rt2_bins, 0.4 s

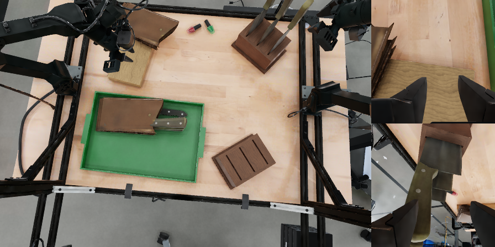R 166 -340 298, 31 42 -85, -88 46 -10, 47. L 95 212 135, -2 -49 -87, -100 5 0, 28. Camera -298 0 967, 20 1 -98, 8 -100 1

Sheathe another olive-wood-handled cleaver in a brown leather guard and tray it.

0 137 123 130 133 133 108 103 128 128 128 128 128 128 166
